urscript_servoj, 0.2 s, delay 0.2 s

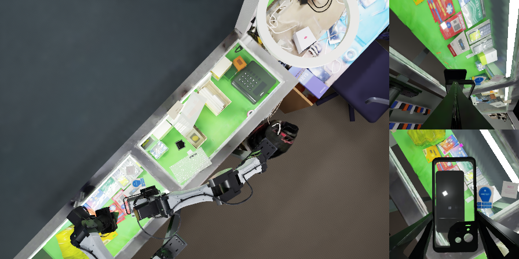R joints 64 128 104 -39 2 4, 240 173 61, 23 39 -89, 86 -51 0, 80. L joints 6 105 80 -74 12 -54, 300 303 88, -13 -23 -97, 87 -50 0, 0. Camera 269 -172 1321, 3 -3 -100, -72 -69 0
servoj([1.1240, 2.2386, 1.8092, -0.6784, 0.0348, 0.0723]) # right
rq_move(48) # right
servoj([0.1000, 1.8301, 1.3955, -1.2926, 0.2143, -0.9347]) # left
rq_move(255) # left

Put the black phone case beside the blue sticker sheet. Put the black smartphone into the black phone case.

servoj([1.1310, 2.2388, 1.7812, -0.6382, 0.0325, 0.1131]) # right
rq_move(93) # right
